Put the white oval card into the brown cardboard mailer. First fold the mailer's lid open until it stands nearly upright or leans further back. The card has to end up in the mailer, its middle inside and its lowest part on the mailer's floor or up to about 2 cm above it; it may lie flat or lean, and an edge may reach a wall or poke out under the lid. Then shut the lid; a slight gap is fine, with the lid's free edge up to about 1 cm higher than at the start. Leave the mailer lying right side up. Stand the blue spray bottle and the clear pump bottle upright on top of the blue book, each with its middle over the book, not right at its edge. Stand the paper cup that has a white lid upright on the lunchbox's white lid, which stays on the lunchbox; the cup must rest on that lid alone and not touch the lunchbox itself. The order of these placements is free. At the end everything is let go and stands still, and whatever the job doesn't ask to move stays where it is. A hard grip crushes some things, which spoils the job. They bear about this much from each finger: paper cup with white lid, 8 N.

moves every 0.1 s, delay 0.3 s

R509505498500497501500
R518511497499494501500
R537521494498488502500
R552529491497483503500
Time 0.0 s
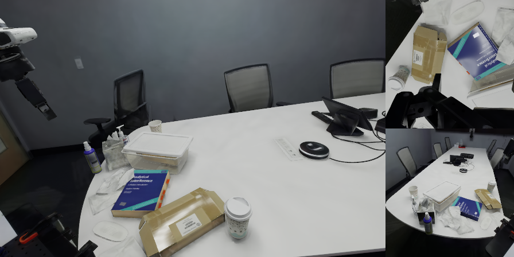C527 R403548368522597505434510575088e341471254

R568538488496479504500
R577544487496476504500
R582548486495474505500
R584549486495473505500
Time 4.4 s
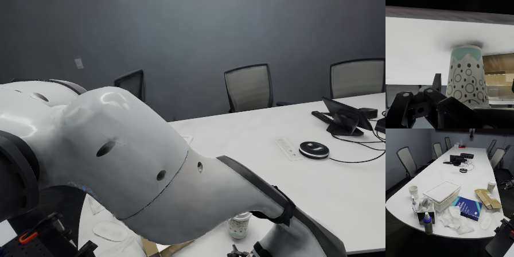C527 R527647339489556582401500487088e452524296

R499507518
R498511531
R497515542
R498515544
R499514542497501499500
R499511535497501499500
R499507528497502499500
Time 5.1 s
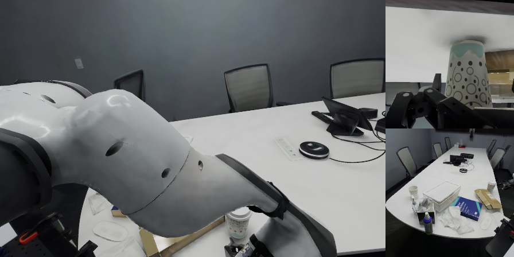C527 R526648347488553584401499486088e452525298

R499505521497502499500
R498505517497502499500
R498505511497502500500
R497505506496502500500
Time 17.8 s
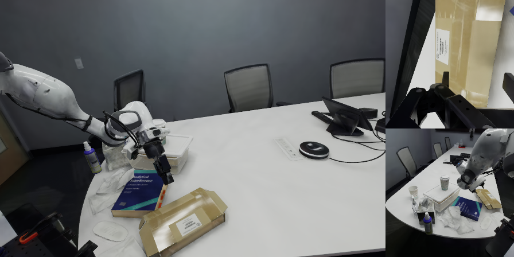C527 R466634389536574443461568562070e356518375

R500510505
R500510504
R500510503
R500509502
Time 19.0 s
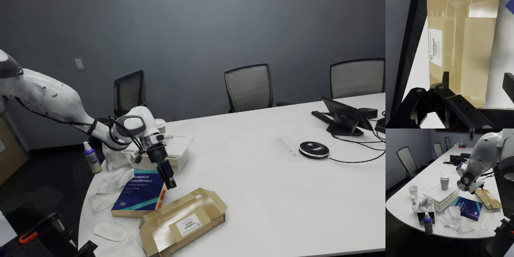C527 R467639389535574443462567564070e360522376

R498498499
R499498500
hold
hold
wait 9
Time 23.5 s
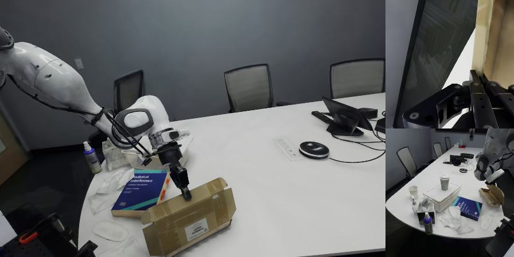C527 R486621359530579447461561569004e372502371

R508498489533495516496
R508497494530495513496
R509497496526495509496
R508495499518495505540
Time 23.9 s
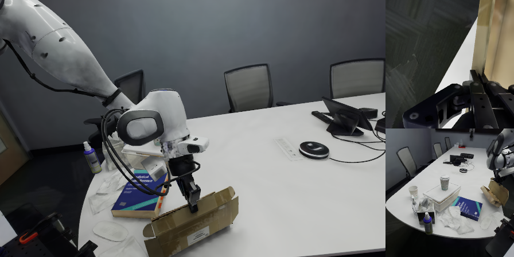C527 R490621348511595472454529584004e394484356

R506496503512495503540
R504495507507496501540
R503495509505496500540
R501486511503496499540
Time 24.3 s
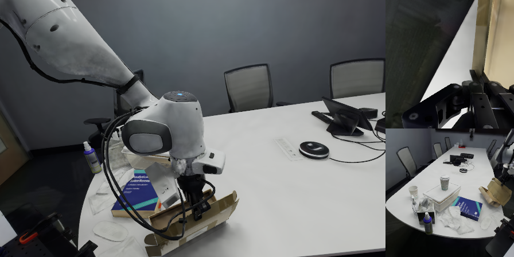C527 R492622343500600495451505587010e408476341

R500476511503497499535
R493465519502499500529
R484457524501502501519
R467463537500509502510
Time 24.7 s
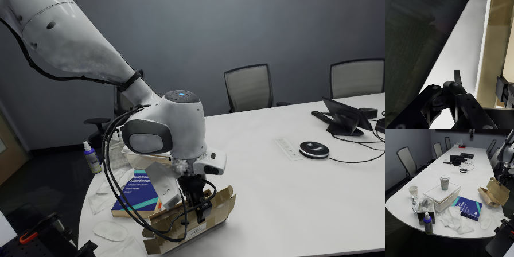C527 R492621345499600498450501587048e408475338

R452474547500514503500
R435490548500518504500
R425501545499521505500
R418510533498523506500
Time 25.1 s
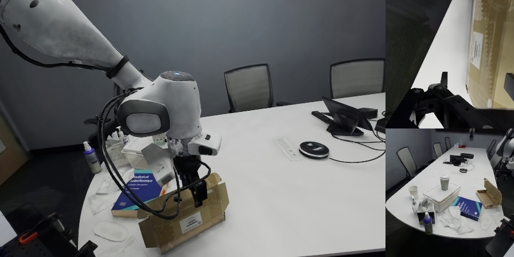C527 R488611354498600500455499589073e402470336

R417515525499525505500
R416519517500526505500
R417521513501526504500
R418524505501526503500
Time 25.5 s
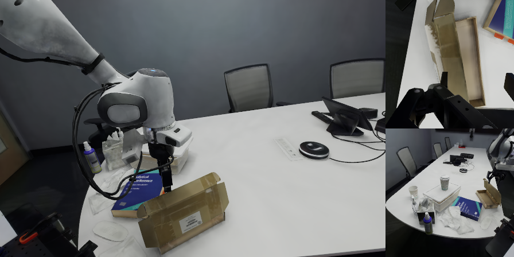C527 R465613369490599499475498597073e393466336

R419527500501526503500
R422531488500526502500
R426535479500525502500
R441543474499522501500
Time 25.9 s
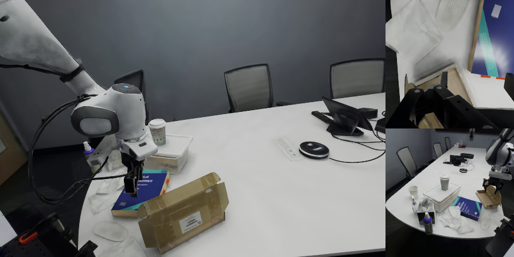C527 R438621374482598502502499600073e388465337

R456552472498518501500
R479556476498510499500
R495558482498504498500
R507549490498500497500
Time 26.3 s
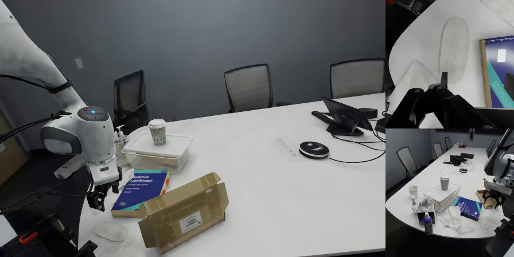C527 R412632370477597508529499596073e385467341

R513541495498498496500
R513527498498498496500
R511517499499498496500
R509509499499498497500
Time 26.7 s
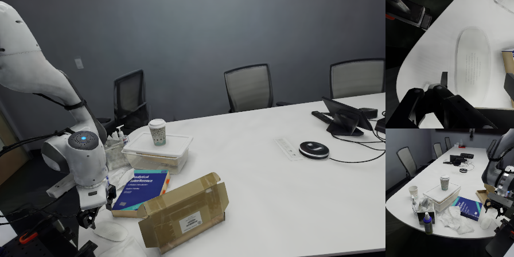C527 R405645365476597509536500593073e387476351

R509505498500498497500
R509503497499498497500
R508503496499498497500
R507503495499498497500
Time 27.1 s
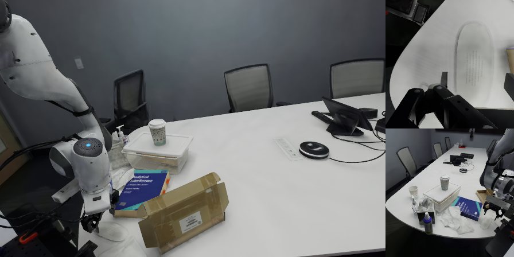C527 R406650366476597509536501593073e389481356

R505502496
R503502498
hold
hold
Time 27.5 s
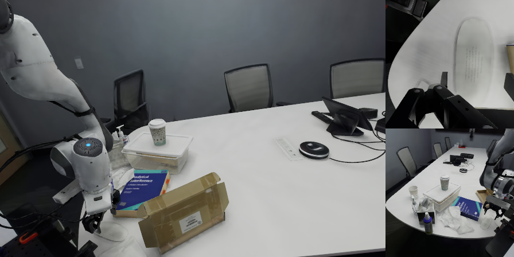C527 R408650365478597508535500594073e390481356

hold
hold
hold
hold
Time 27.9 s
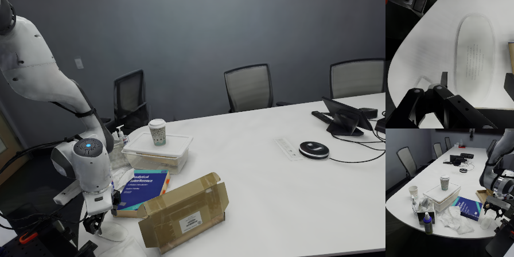C527 R408651365479598507534500594073e390482356

R500508500
R500517501
R500527501500499501500
R499535501
R499534501
R499531501
R499523502
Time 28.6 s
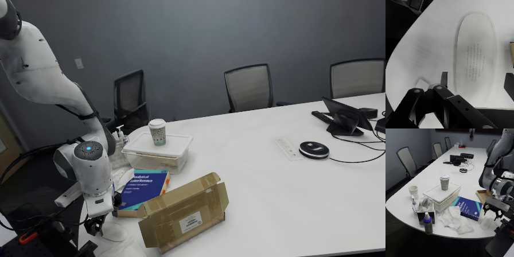C527 R409654365480598508534500594073e391485359

R499517503
R499511504
R499508505
R499506505
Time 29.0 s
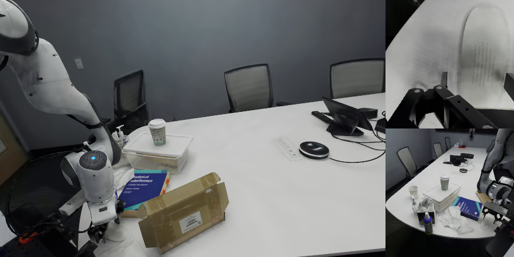C527 R409662364480598506533501594073e391492364

R498506504
R498506503
R498506503
R498505503
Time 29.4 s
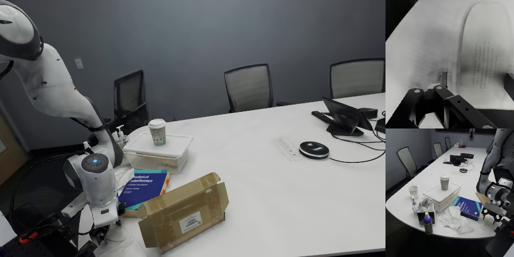C527 R409665364480598506533501594073e392495365

R498503503
R498503503
R498503503
R498503503
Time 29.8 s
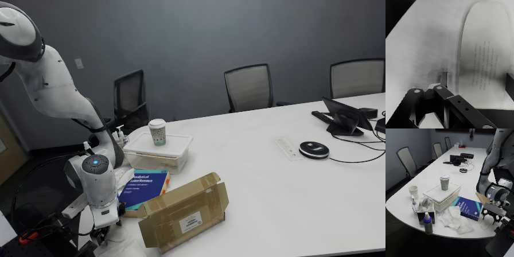C527 R409666364480598506533501594073e392496366

R498503503
R498503503
R498503503
R496503500
R495501498
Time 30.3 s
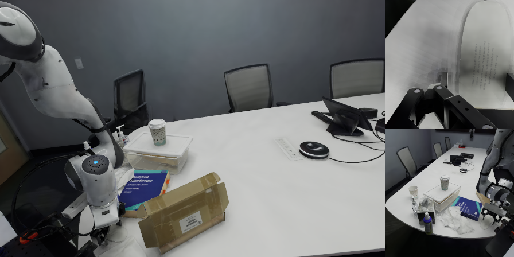C527 R409666364480598506533501594073e392496366

R495501498501500502494
R495501498500500502494
R494501497500500502490
R494502496500500503495
R494502496500500503490
